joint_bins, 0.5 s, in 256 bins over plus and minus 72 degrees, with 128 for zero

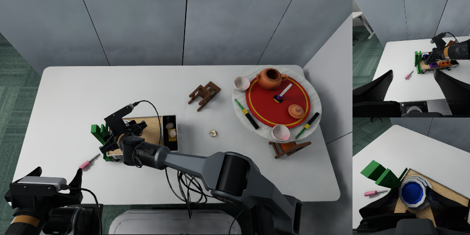R joints 70 133 -101 -39 36 61, 279 197 111, 53 38 -76, 57 -82 -1, 64. L joints -1 1 -29 1 64 1, 107 303 266, 84 -2 -54, -5 -100 -4, 100. Camera 2 12 837, 41 -2 -91, -1 -100 1

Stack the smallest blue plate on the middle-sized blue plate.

128 128 129 127 127 128 201 128 128 128 128 128 128 255
